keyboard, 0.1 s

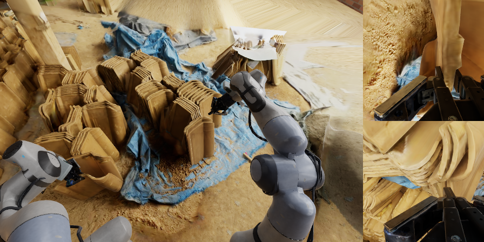R 166 750 712, -64 77 -3, 44 33 -83, 0. L -496 812 350, 16 98 15, -33 -9 94, 19. Camera 1113, -1 75 66, 100 1 0

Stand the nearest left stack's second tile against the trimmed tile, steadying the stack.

L> x2
